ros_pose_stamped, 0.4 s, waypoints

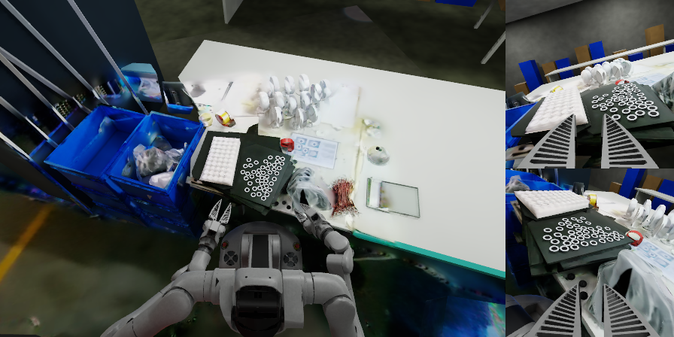R 420 -194 142, 74 38 -56, 56 -80 20, 33. L 421 173 178, 95 -25 -18, -29 -92 -25, 39. Camera -129 -7 1376, 54 3 -84, 2 -100 -3
right_pose: {position: {x: 0.4198, y: -0.1943, z: 0.1417}, orientation: {x: -0.826, y: -0.310, z: -0.467, w: 0.052}}
right_gripper: {position: 0.0327}
left_pose: {position: {x: 0.4214, y: 0.1725, z: 0.1784}, orientation: {x: -0.742, y: 0.197, z: -0.641, w: 0.000}}
left_gripper: {position: 0.0394}

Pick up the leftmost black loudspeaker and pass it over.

right_pose: {position: {x: 0.4870, y: -0.1235, z: 0.0781}, orientation: {x: -0.782, y: -0.469, z: -0.363, w: 0.195}}
right_gripper: {position: 0.0335}
left_pose: {position: {x: 0.4846, y: 0.0815, z: 0.1605}, orientation: {x: -0.640, y: 0.262, z: -0.718, w: -0.085}}
left_gripper: {position: 0.0411}
